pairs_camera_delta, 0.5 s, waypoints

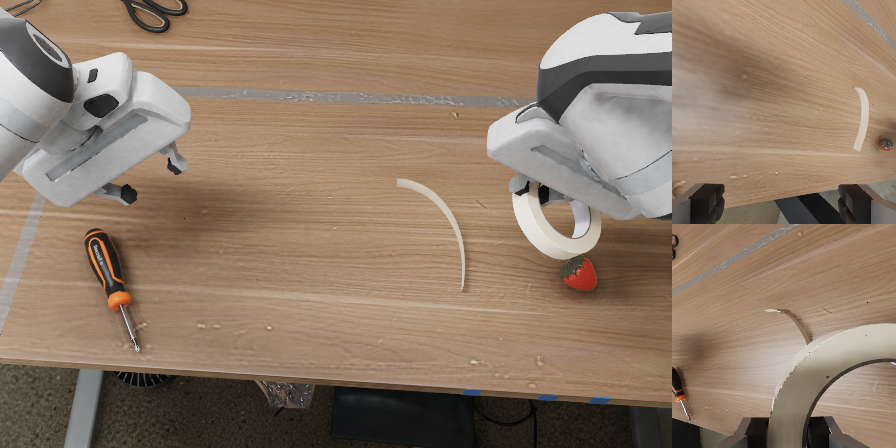R 223 -38 792, -47 35 81, 87 35 35, 20. L -217 -52 816, 54 51 67, 83 -44 -34, 65. Camera 869, 0 -50 -86

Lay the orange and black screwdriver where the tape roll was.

R: position x=+10 y=+32 z=+85 rotation rx=-6.1 ry=+24.3 rz=-15.1 grip=-20 | L: position x=-89 y=+40 z=+43 rotation rx=+0.6 ry=-28.1 rz=+4.4 grip=+1
